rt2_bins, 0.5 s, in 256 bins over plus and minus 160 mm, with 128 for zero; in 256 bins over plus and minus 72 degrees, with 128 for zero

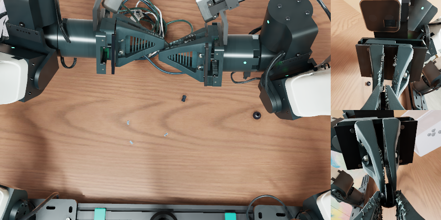R 252 2 186, 3 100 -5, 80 -5 -59, 14. L 262 17 202, 3 -99 -12, -81 -9 58, 6. Camera -8 -9 685, 32 2 -95, 3 -100 -1

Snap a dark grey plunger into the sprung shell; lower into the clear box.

0 127 127 127 128 127 128 173 129 128 130 128 128 128 255
